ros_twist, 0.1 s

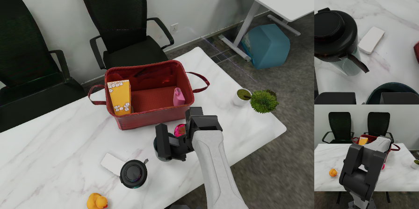R 232 -133 143, 47 52 -71, 72 -69 -3, 5. Camera 158 5 775, 33 -39 -86, -76 -65 0

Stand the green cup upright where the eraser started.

twist: {linear: {x: 0.004, y: 0.001, z: -0.051}, angular: {x: -0.01, y: -0.04, z: 0.00}}
gripper: {position: 0.000}
